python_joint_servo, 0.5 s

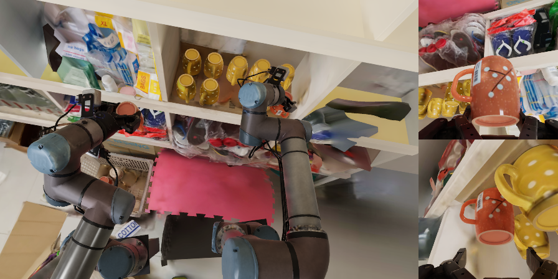R joints 78 -96 108 -137 -127 41, 527 -418 125, 33 -69 -64, 90 43 0, 87. L joints 61 -118 111 -132 -92 2, 461 165 222, 65 -40 -64, 52 85 1, 64. Camera 86 4 920, 34 -11 -94, -13 -99 7
right.servo_j([1.366, -1.672, 1.879, -2.399, -2.219, 0.717])
right.gripper.move(0.087)
left.servo_j([1.060, -2.056, 1.935, -2.311, -1.600, 0.041])
left.gripper.move(0.064)

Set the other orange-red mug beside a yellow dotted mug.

right.servo_j([1.357, -1.663, 1.898, -2.429, -2.216, 0.710])
right.gripper.move(0.088)
left.gripper.move(0.024)
